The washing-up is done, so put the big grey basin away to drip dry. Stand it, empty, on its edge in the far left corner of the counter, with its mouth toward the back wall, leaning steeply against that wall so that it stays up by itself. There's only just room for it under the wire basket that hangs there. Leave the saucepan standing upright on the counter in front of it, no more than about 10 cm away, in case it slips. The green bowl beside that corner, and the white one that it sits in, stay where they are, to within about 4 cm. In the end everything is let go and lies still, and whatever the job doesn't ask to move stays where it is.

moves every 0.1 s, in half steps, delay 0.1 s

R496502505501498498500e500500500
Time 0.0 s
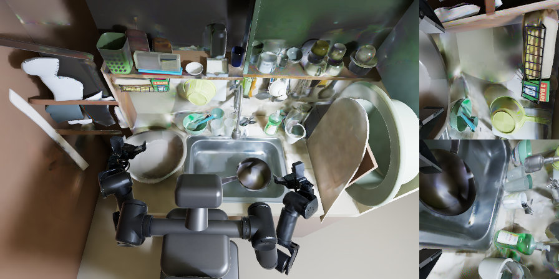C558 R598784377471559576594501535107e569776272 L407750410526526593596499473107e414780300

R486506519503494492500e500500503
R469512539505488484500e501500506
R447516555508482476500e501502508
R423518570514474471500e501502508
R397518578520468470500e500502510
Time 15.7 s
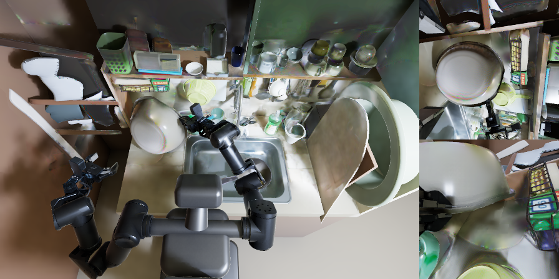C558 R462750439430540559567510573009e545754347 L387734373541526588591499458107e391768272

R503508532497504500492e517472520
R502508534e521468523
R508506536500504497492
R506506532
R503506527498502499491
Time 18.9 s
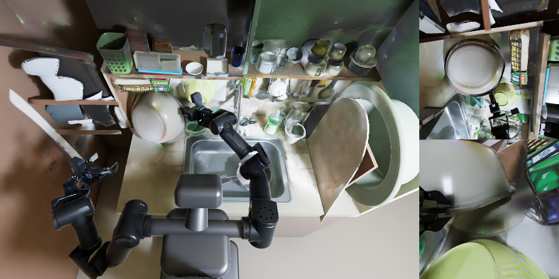C558 R462753458432541561571517568009e548734358 L387734373541526588591499458107e391768272

hold
hold
R494506505505508504491
R486510512508516509491
R478514506506512509491
R478512503502504507491
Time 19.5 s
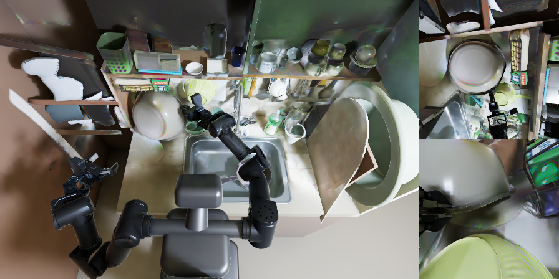C558 R462754461436537568576515563009e547736357 L387734373541526588591499458107e391768272

R485506504e496492505
R492506501e502486507
R500502503500500500531
R505502506500500500531
R505500504499500502526
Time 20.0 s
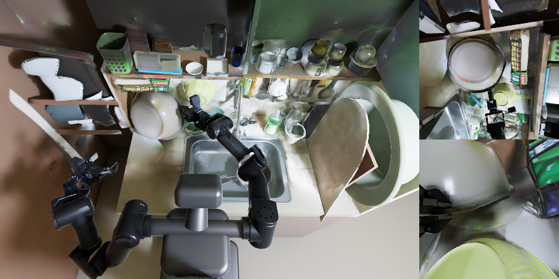C558 R460755462437535569577516562022e546736358 L387734373541526588591499458107e391768272

R503496500499500502509
R507492490e523492502
R510488483e532494501
R514488481
R511486476
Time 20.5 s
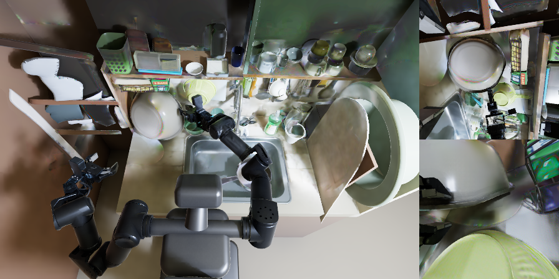C558 R463754461437535569577516562039e551735358 L387734373541526588591499458107e391768272

R509490472
R511490471
R505494479
R501498478499498502505
R499500472499498502505e524502495
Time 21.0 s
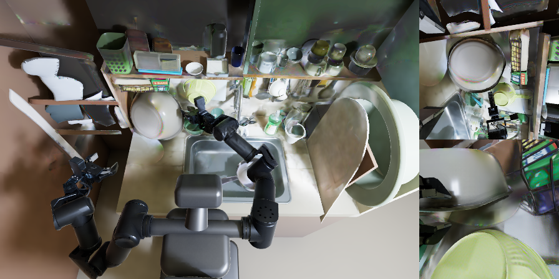C558 R466752456437535569577516562040e557737356 L387734373541526588591499458107e391768272

R501500466e528504493
R502502467
R501500466
R499504464
R501502466
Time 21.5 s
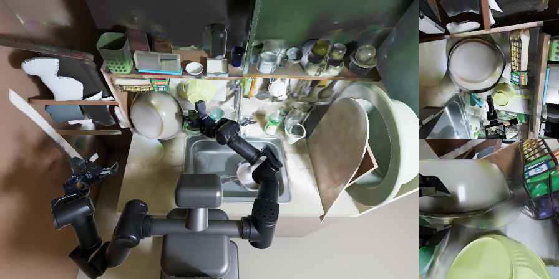C558 R467752449437535569577516562043e563738354 L387734373541526588591499458107e391768272

R500500470
R503502470
R501500468
R501502466
R501500466
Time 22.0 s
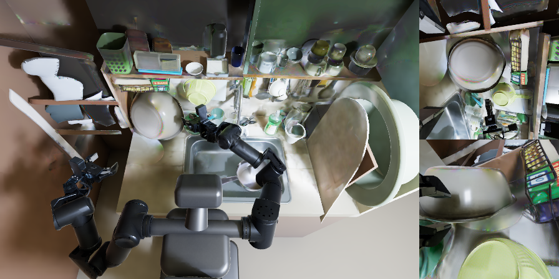C558 R468752442437535569577516562043e567741351 L387734373541526588591499458107e391768272

R502502467
R501500468
R501502471
R499500474
R499500477
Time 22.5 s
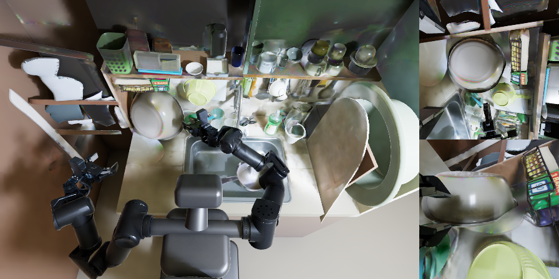C558 R469752436437535569577516562043e571743349 L387734373541526588591499458107e391768272

R497500483
R498500486
R499500484
R499500482
R499500482
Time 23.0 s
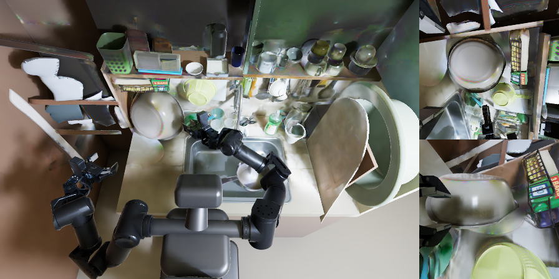C558 R470752433437535569577516562043e572743348 L387734373541526588591499458107e391768272

R499500484
R499500484
R498500486
R498500486
R498500486
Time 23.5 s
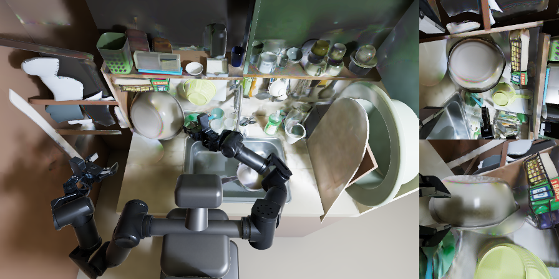C558 R470752430437535569577516562043e574744346 L387734373541526588591499458107e391768272

R499500484
R499500484
R498500486
R498500486
R498498486
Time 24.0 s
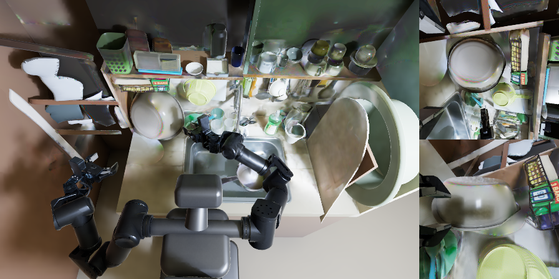C558 R471752427437535569577516562043e575745345 L387734373541526588591499458107e391768272

R498498489
R497500490
R498500493
R496500495
R496498495
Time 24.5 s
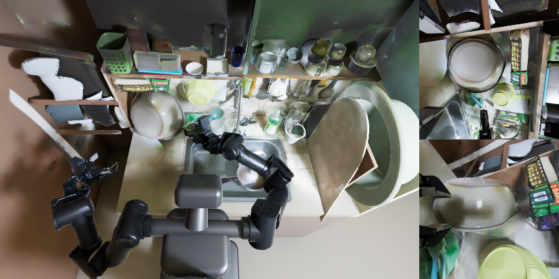C558 R471752426437535569577516562044e576745345 L387734373541526588591499458107e391768272

R496498495
R497500498
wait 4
R503502500e501502498
R508506499498502503500e503510492
R520512500494506508500e506522482
R531520498492510511500e510532470
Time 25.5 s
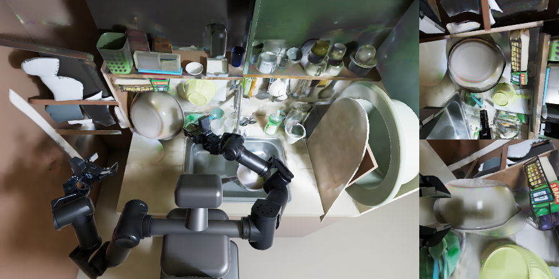C558 R471753426436534569577519561044e576747343 L387734373541526588591499458107e391768272

R544530498488514513500e511542458
R557542497484518515500e514548448
R571552495483522517500e517552436
R586560491483526517500e520554423
R599570486481528516500e521554411
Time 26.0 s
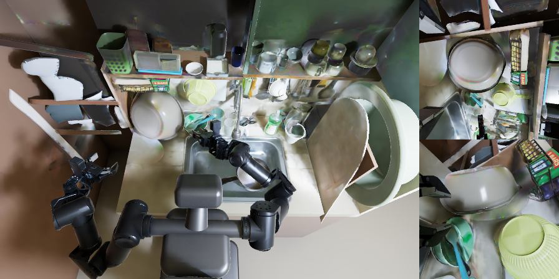C558 R485760425442534574581535547044e579757331 L387734373541526588591499458107e391768272

R613580481479530515500e522550402
R627588472478534513500e524542393
R637594462478536509500e525534385
R646598451478536506500e525524379
R652598438477536501500e526512377
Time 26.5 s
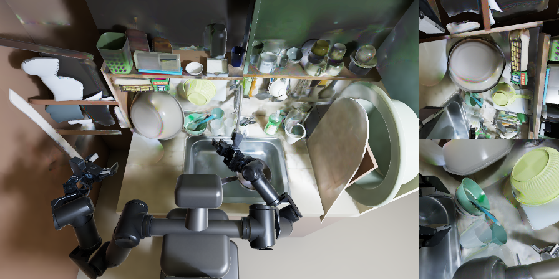C558 R514779420460542582585550516044e584767307 L387734373541526588591499458107e391768272

R656594426478536496500e526500377
R653586417479534495500e525488379
R651578410480532490500e524478383
R646566404481530489500e523468391
R637554402482528487500e522460399
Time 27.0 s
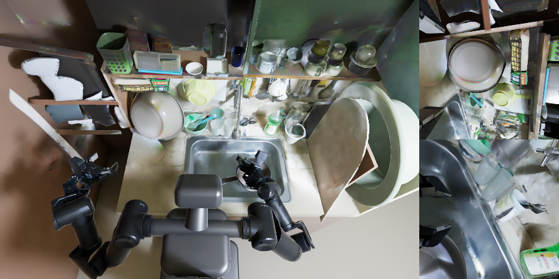C558 R549797404484555582587547485044e590767282 L387734373541526588591499458107e391768272

R626544404482524484500e520454408
R609532409485520484500e518452421
R596520417487516483500e518450431
R583514424487512483500e515452442
R571506438489510484500e513458455
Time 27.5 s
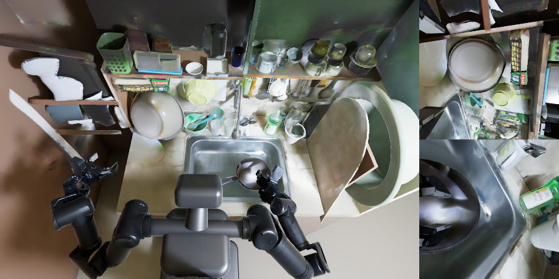C558 R580806381509566575587531461044e595755260 L387734373541526588591499458107e391768272

R553502452491508488500e511464466
R536500464495506494500e508472476
R520500480498502496500e503482485
R509500492e502492494
hold
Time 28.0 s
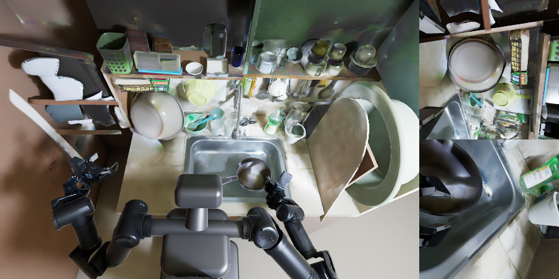C558 R591807372518569570586523455044e597749253 L387734373541526588591499458107e391768272

hold
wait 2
R499510504
R501522508
R501528513
R501526513
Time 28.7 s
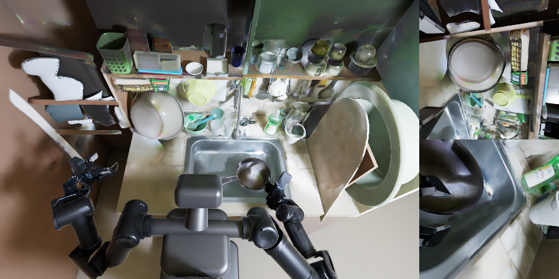C558 R591809373518569570587523456044e597749253 L387734373541526588591499458107e391768272

R501526513
R501528513
R501528513
R501526513
R502526514
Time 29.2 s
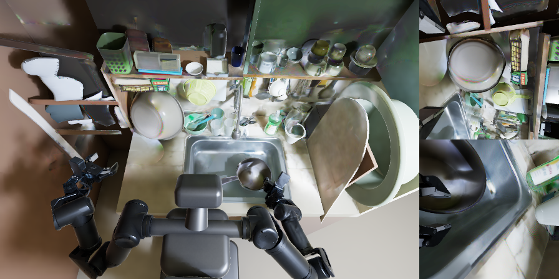C558 R592816375518569570587522456044e596753257 L387734373541526588591499458107e391768272

R501526516
R501524513
R500520510
R501516508
R500508507500500500460
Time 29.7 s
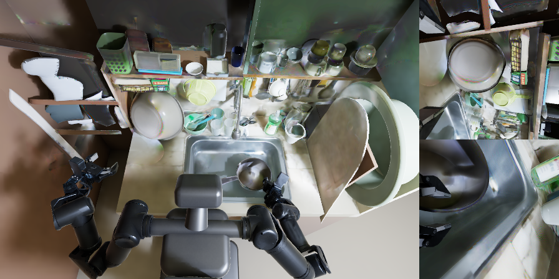C558 R592822377518569570587523456044e595755259 L387734373541526588591499458107e391768272

R499502504500500500460
R498500503500500500467
R499500502500500500487
hold
hold
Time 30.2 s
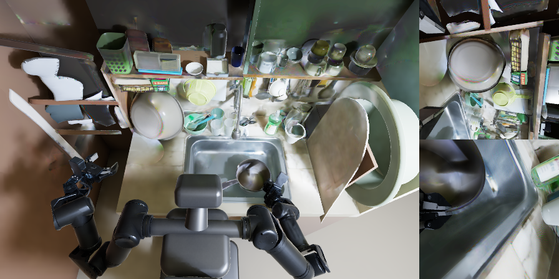C558 R592822378518569570587523456003e595756260 L387734373541526588591499458107e391768272

hold
R498456499
R498412499
R498378503
R495370504507500498497
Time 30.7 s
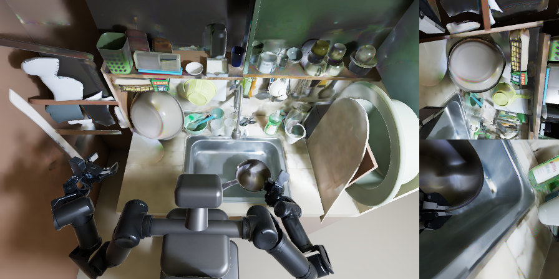C558 R592814377518571568586522455003e597753259 L387734373541526588591499458107e391768272

R486374499
R484380495
R487404498
R492428501
R496462502
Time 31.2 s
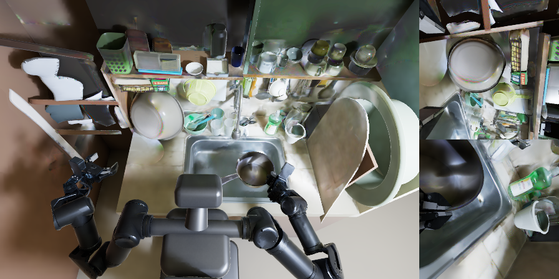C558 R589789375519570569587522455004e601746256 L387734373541526588591499458107e391768272

R496478505
R499488504
R499488504
R499488504
R498488506
R498492503
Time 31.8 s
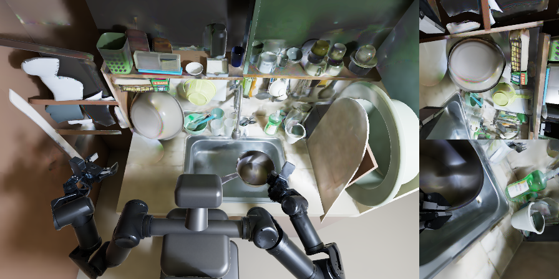C558 R588786375519569570587521455004e601745256 L387734373541526588591499458107e391768272

R499494504
R500496503
hold
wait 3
R489500502
R476500502499496502497
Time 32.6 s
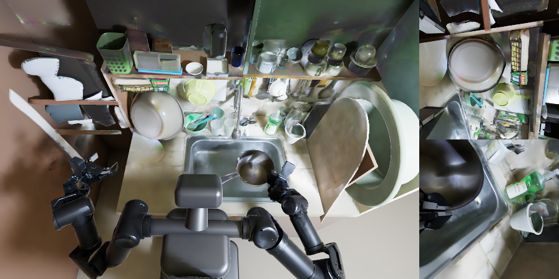C558 R588785375519569570587522455004e602745257 L387734373541526588591499458107e391768272

R466500502499494502497
R466500502
R466500505502496501497
R466500505502494501497
R466500502
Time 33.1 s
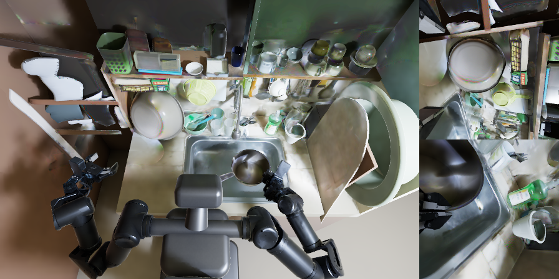C558 R582785376516569571588523457004e602746258 L387734373541526588591499458107e391768272

R469500502500496500497
R468500503502494501497
R468500503
R466502502502496501497
R465500504502494501497
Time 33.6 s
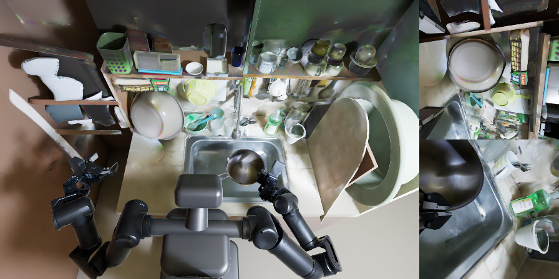C558 R574785377513568572589524461004e602748261 L387734373541526588591499458107e391768272

R468500503
R468500503499496502497
R465500504500494503497
R468498503
R469498502
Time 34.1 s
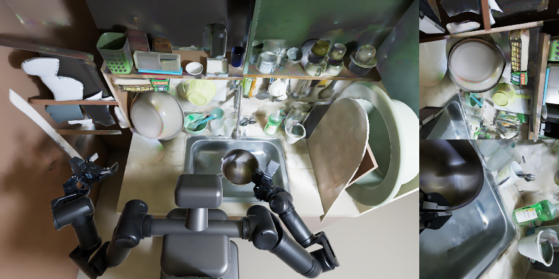C558 R566785378510568572590525464004e601750264 L387734373541526588591499458107e391768272

R468498503500496500497
R465500504502494501497
R465500504502494501497
R466500502
R466498502502496501497
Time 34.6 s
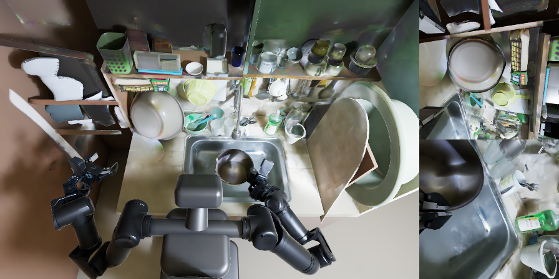C558 R559785378507568573591526467004e601753267 L387734373541526588591499458107e391768272

R465498504502494501497
R468500503
R468498503500496500497
R466498502502496501497
R464500501502494501497
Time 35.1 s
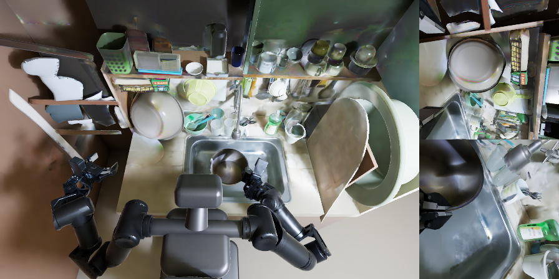C558 R553785379505568573591526469004e599756271 L387734373541526588591499458107e391768272

R464500501
R466500502500494500497
R465498504502494501497
R466500502
R468500503500496503497
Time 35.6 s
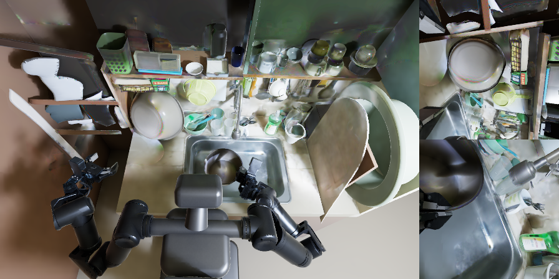C558 R544785380502567574592527473004e596760275 L387734373541526588591499458107e391768272

R466500502500494503497
R468502503
R466502502500496500497
R466500502502494501497
R466500502
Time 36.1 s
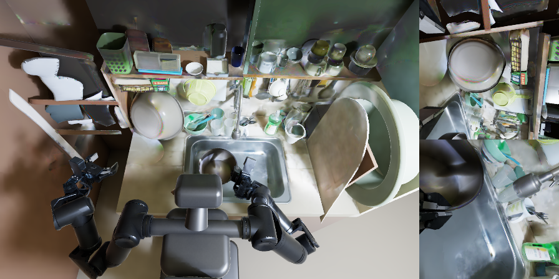C558 R537784381498566575593529477004e593764278 L387734373541526588591499458107e391768272

R466502502500496500497
R465502504499494502497
R468500503
R468500503500496500497
R466500502502494501497
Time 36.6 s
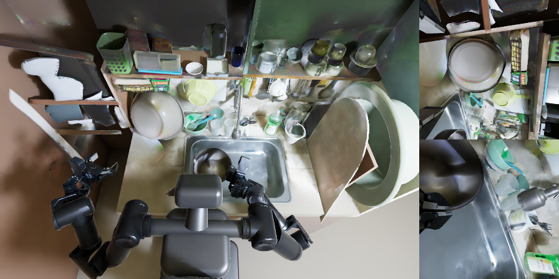C558 R531784382496566575593529479004e589767282 L387734373541526588591499458107e391768272

R465502504502494501497
R466502505
R465502504500496500497
R465500504500494500497
R465500504500494500497
